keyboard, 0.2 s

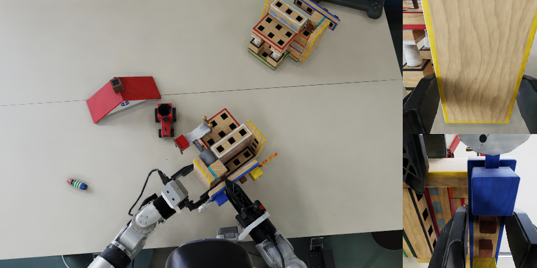R 59 823 152, -58 0 81, 1 -100 1, 31. L 9 889 186, 80 2 60, 60 1 -80, 63. Camera 950, 0 95 31, 100 0 0

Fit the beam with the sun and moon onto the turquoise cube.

R> d1 s1 x14 L> x14
